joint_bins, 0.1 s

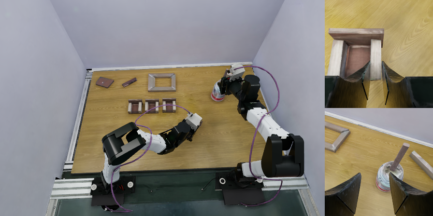R joints 0 78 49 17 -18 -9, 435 -261 232, 93 30 -22, 33 -94 9, 46. L joints -64 110 49 39 -16 -5, 263 -112 71, 65 -68 -35, -73 -69 -1, 16. Camera -171 49 970, 53 0 -85, -4 -100 -2

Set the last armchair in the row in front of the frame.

129 128 136 112 123 122 143 128 123 134 116 125 126 36
